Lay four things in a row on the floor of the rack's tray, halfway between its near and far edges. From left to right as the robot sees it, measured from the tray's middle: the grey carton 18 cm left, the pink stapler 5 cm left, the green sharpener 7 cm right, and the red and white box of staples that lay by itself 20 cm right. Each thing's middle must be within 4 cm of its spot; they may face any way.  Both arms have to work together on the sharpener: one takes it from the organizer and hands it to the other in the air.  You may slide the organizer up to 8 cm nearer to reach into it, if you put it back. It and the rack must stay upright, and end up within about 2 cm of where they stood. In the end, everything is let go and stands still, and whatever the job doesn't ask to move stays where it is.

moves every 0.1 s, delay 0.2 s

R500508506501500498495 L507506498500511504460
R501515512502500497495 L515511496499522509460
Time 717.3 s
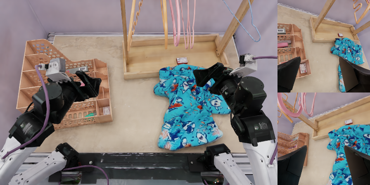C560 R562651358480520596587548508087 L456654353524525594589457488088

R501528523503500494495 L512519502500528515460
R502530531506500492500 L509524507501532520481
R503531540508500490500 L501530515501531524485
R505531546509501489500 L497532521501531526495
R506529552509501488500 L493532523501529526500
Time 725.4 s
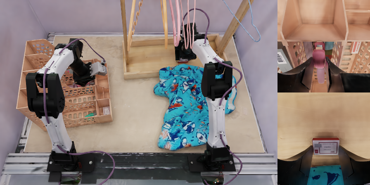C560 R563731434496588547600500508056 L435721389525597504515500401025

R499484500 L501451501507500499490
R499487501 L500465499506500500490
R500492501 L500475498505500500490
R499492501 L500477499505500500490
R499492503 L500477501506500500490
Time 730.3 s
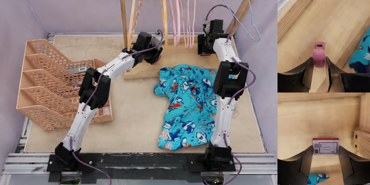C560 R595728443506581558600492501056 L528722431560558555567503426025

R501513504503497501490 L511502511505499494490
R500514503502497501490 L512503510506499493490
R499511503502498501490 L511503510506499493490
R498509503502498501490 L509503508505500494490
R498509502 L507503505503500495490
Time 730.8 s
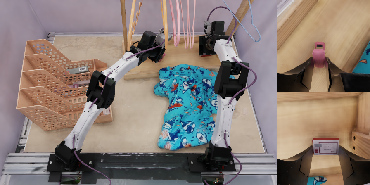C560 R597729444507580560600491501056 L533723435561555557566503425025

R497510501 L506503503503500496490
R497509501501498501514 L505503503502500497518
R497509501501498501513 L505504502502500497518
R498507501500498501512 L503503501501500498515
R498503501 L503502501
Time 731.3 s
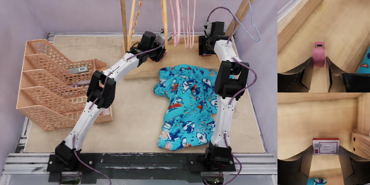C560 R597730444507579561600491501062 L534723437563552558567503425033

R499502501 L503499501
R499502501 L503496501
R500502500 L502497500
R500503499
R500503499
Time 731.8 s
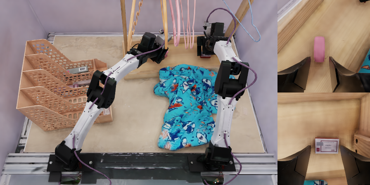C560 R596731445505579561600492502068 L535724437563550559567503426041

R501502499
hold
hold
hold
hold
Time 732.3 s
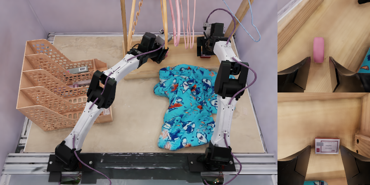C560 R596732444505579561600492502068 L535724437564550559567503425041

hold
R500487501502500500500 L500488501502500499500
R500476503505500499500 L500476501503500498500
R501465508511500499500 L499469501504500497500
R502455514517499498500 L499463500505500496500
R502447514523499498500 L497459499506500494500
R502436514528498498500 L496452499508500492500
R500437506527498499500 L495446498509501491500
R498440500525498500500 L494443498511502490500
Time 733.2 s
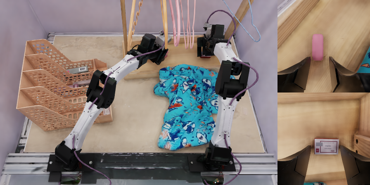C560 R596731444505576565600492502068 L534726435563552558566502425041

R495449490519500500500 L491446494511504491500
R492458481514501501500 L487451489510505492500
R487459467511501502500 L479455483510509495500
R484458456510501503500 L472457479511512496500
R479454445510498505491 L458456476512514499500
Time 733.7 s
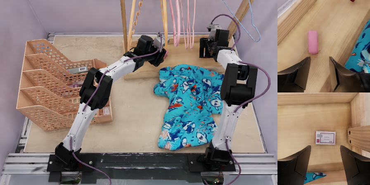C560 R596723438504566575600492502068 L532720428568547556563501422041

R475451441511495507491 L449454473513515500500
R471455437510489509493 L438459472510513504500
R470462433508485511500 L432466472506511507500
R470472426504481511500 L428475473500508511500
R469481420500477511500 L424488471494506515500
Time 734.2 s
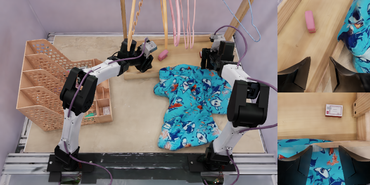C560 R590713413496563577600499506060 L515715416574548548552505415041

R471486418498475509500 L419496472489503519500
R473489419497475509500 L415500473486501521500
R481492435498480506500 L412499476486501524500
R486494450499485504500 L411494481488503525500
R488499469499490503500 L412486488493507528500
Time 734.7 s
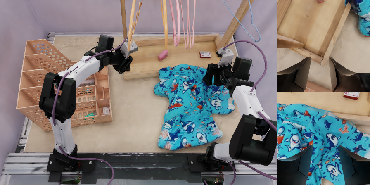C560 R586704386474560576596508526060 L487711408565564541549506413041

R488504480499493503500 L410484491496510530500
R488505487498495502500 L410489493497514532500
R490505489499496502500 L410497493496516534500
R491502491499497502500 L419504496496516532500
R492501492500497502500 L427507498496515530500
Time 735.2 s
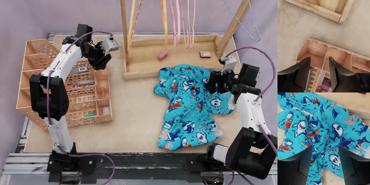C560 R585703378467560573594509534060 L456706408545582535542515410041

R493500493 L442508496495512524500
R495500496 L452507495495508519500
R497500498 L463513495495506515500
L469518495496505512500
L476525498496504509500
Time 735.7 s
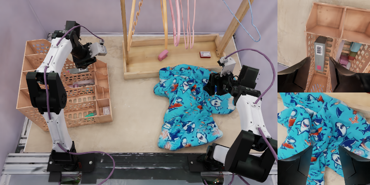C560 R583703376465559572592511537060 L435709409525593528525522406041

L481532499496503507500
L485527498496502505500
L488519497497501504500
L489508496498500504500
L490502496499500503500
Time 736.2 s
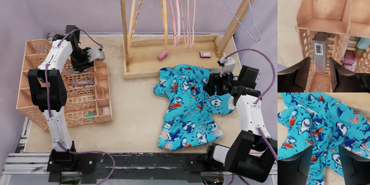C560 R583703376464559572592511537060 L431717410520595524520521404041

L490502494498500503500
L490503493498500503500
L491502493498500503500
L493500494
L497497497
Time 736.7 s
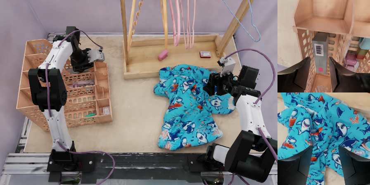C560 R583703376464559572592511537060 L430719410518595524519521404041

L499496497
L500496497
L501496498
L501496499
L501496499
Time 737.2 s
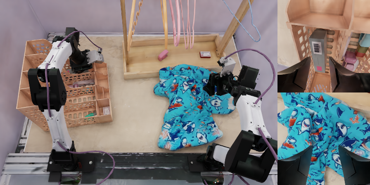C560 R583703376464559572592511537060 L428720409516596523519520404041

L501496500
L501496501
L501497501
hold
hold
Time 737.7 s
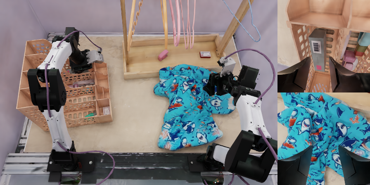C560 R583703376464559572592511537060 L428719409516596523519520404041

hold
L499506504
L496512507499499500500
L496518509
L496524512500499500500
L496529514
L497533514501500501500
L498530511
L498525507
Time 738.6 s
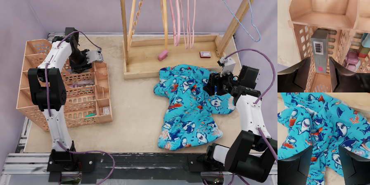C560 R583703376464559572592511537060 L427721411516596524519521404041

L498519506
L498517505
L498517503
L498518503
L498516503
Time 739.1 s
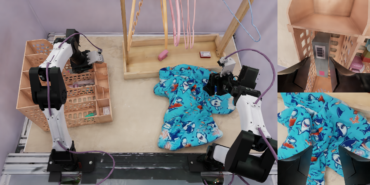C560 R583703376464559572592511537060 L427723412516595526519523404041

L498512502
L499504503
L499501502
L499501502
L499501502501499499482
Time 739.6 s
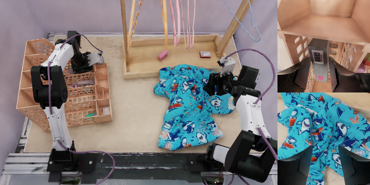C560 R583703376464559572592511537060 L427727412515596524519521404041

L499501502501499499482
L500501502501500499487
L500501501501500499487
L500501501501500499487
L500492494499500500490
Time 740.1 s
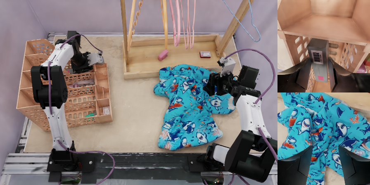C560 R583703376464559572592511537060 L427727412515596524519521404037

L500484487497500500490
L501466478495500500490
L501448468493500500490
L501426467494500500490
L502406470
L503404482503499499490
L504412491508499499490
L504439488505500499490
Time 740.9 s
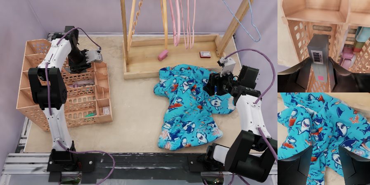C560 R583703376464559572592511537060 L427715408515597519519516403037

L503461485
L503473485
L504474487
L504474489
L504474491
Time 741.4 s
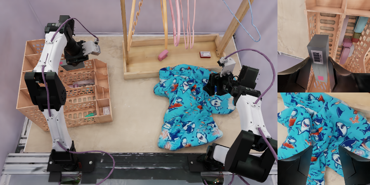C560 R583703376464559572592511537060 L427703408515596522519519404037

L504475493503500499490
L504478495504499499490
L504486497
L503497498
L502505500
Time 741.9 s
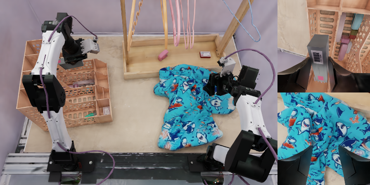C560 R583703376464559572592511537060 L427696406515596525519522404037

L501509501
L501509501
L501508501
L501508501
L501508501
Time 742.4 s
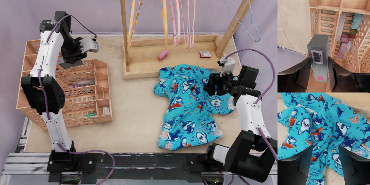C560 R583703376464559572592511537060 L427694406515595526521523405037

L501508501
L501508501
L501507501
L501505501
hold
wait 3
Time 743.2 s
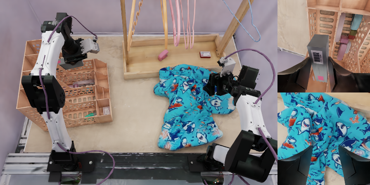C560 R583703376464559572592511537060 L427697406516596525520521404037

hold
L508494503503501497490
L516490505505501494490
L534481513512502486490
L550472520518501479490
L563460523523501472490
L571446525528500467490
L571439523529499465490
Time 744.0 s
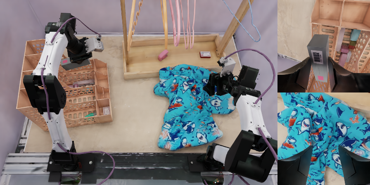C560 R583703376464559572592511537060 L436697409526592530521525405037

L569440521528498464490
L562446519524498465490
L557452517521498465490
L550457514518498466490
L545458511516498467490
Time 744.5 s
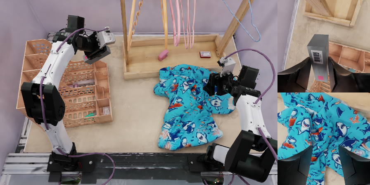C560 R583703376464559572592511537060 L460688414554568550534536413037

L541458508515499467490
L538457507514499467490
L534458505513499468490
L532460503512499469490
L531461503511498470490
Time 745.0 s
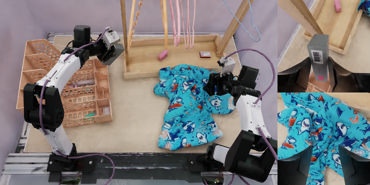C560 R583703376464559572592511537060 L474689414570545556549527417037

L531462503511498471490
L529468508509493473490
L527477513507488476490
L523494521504481483490
L517511527500475489490
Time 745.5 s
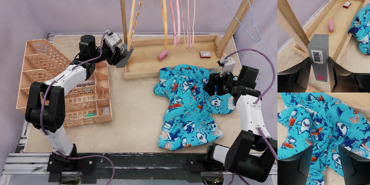C560 R583703376464559572592511537060 L486689413577523559558512420037

L512515534498470495490
L508512539498466498490
L506511539497462504490
L506508539496460508490
L506509531493461511490
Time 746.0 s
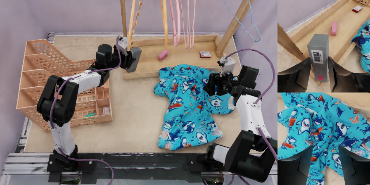C560 R583703376464559572592511537060 L495702418563525574576502435037

L505511523491464513490
L504505517493469511490
L504498515495473508490
L503495513498479504490
L505494512500484500490
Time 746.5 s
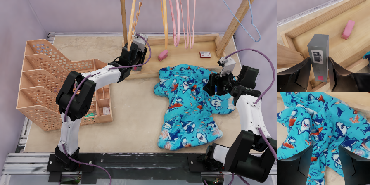C560 R583703376464559572592511537060 L504710425532541585592509462036

L500503510501488499490
L498511509502491499490
L497517513499493501490
L498523516495494503490
L498525521492494504490
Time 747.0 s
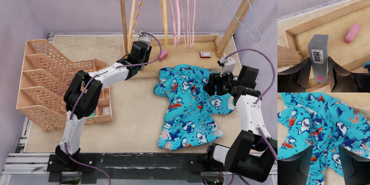C560 R583703376464559572592511537060 L507710427520543588596510473036

L497527522489495505490
L497527520489496505490
L494527521489496505490
L492528520489496505490
L492529521490496504490
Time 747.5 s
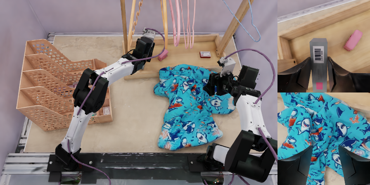C560 R583703376464559572592511537060 L510714435518548586596510475034

L494526524492496503490
L496521526494496501490
L495515521497496501490
L492510513498496500490
L491504507499496500490
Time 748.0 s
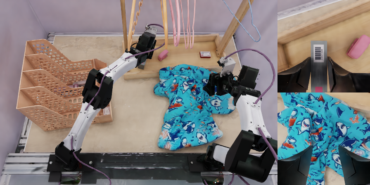C560 R583703376464559572592511537060 L512721442516556582596511474034

L491502506500497500490
L491502506500496500518
L491502506500497501518
L492501506500497501516
L494497506
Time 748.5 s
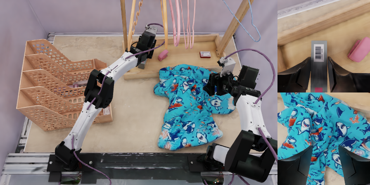C560 R583703376464559572592511537060 L512723443516557581596510475042

L496491506502498499500
L498489504503498499500
L500490503503499499500
L501491502
L501491502
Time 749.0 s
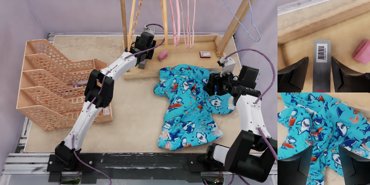C560 R583703376464559572592511537060 L510725444514559580597510476051

L501491502
L501492502
L501493501
L501493500
L501495499
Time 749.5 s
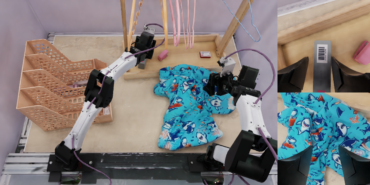C560 R583703376464559572592511537060 L510725444513558581597510477051

L501497498
L500497498
L500497498
L501498498
L501499498
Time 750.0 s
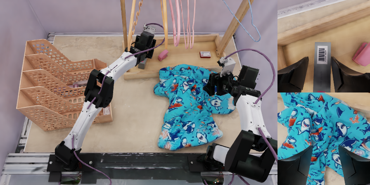C560 R583703376464559572592511537060 L510724445513556581597510478051

hold
L500503498
L501503499
L501502499
L501501499
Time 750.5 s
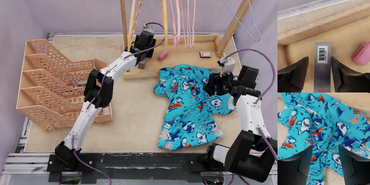C560 R583703376464559572592511537060 L510723445513556582597510478051

L501501499
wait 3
L501489500501500499500
L501476501503500498500
L501470500504500497500
L501464500506500497500
L501464498508501496500
L501470496509501497500
L502477494511501498500
L504479494512501498500
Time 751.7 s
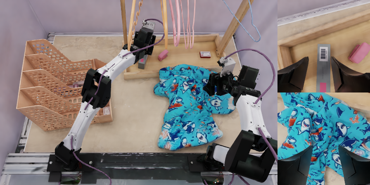C560 R583703376464559572592511537060 L509714444515553584597508478051

L507478489514501498500
L509474486516501497500
L507472477518502498500
L504471472519502498500
L496476462516504501500
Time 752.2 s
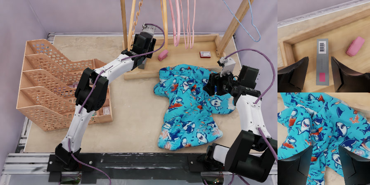C560 R583703376464559572592511537060 L510711437517546587596511475051

L489480456513506503500
L482486452508511504473
L478489450504515504473
L472495446497521504480
L468503441491527505500
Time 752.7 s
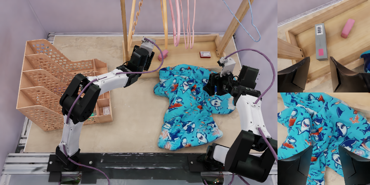C560 R583703376464559572592511537060 L506708417523539589593519468035

L454512438483530508500
L440522436476531511500
L432527434472530514500
L430530429469531516500
L433530428468531518500
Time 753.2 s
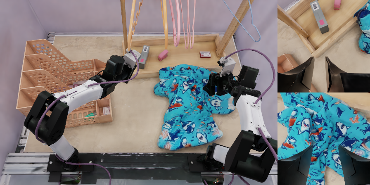C560 R583703376464559572592511537060 L488704396543550575580519442024

L435528427468530519500
L440524429469529519500
L445514433471529518500
L453502439474529515500
L458497441475529513500
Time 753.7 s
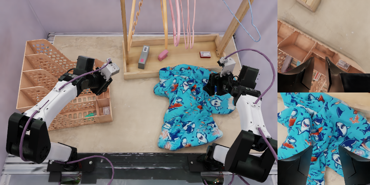C560 R583703376464559572592511537060 L461709374545578543558511419024

L464498446476527512500
L467499451477524512500
L474504462480519511500
L477508473484514511500
L480515477486510510500
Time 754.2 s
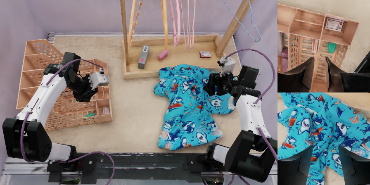C560 R583703376464559572592511537060 L446705359538591515533501406024

L482520479487508509500
L486528481488506507500
L489537480488504506500
L491533483489502504500
L494523490492501503500
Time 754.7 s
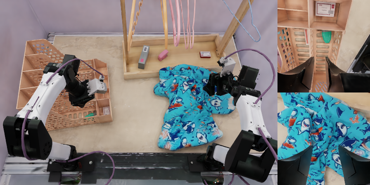C560 R583703376464559572592511537060 L441709353530595503522496403024

L497513496494501501500
L497511496493500501500
L497511493492500501500
L497511492492500501500
L498510493493500501500
